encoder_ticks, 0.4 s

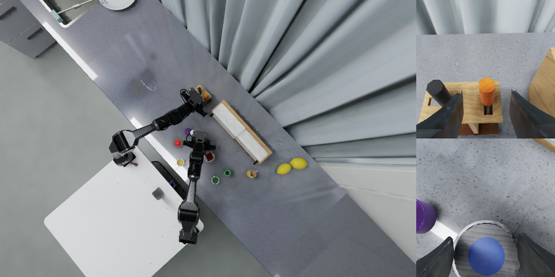R joints 41 121 -111 1 53 4, 406 59 62, 38 33 -86, 64 -77 -1, 50. L joints -13 110 -98 26 33 -35, 554 211 137, 81 4 -59, 5 -100 0, 41. Camera 358 -55 1299, 6 7 -100, 75 -66 0
2516,3427,788,2057,2656,2098,50,1895,3302,931,2339,2418,1648,41

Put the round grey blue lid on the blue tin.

2516,3424,793,2058,2652,2098,15,1895,3302,931,2339,2418,1648,42
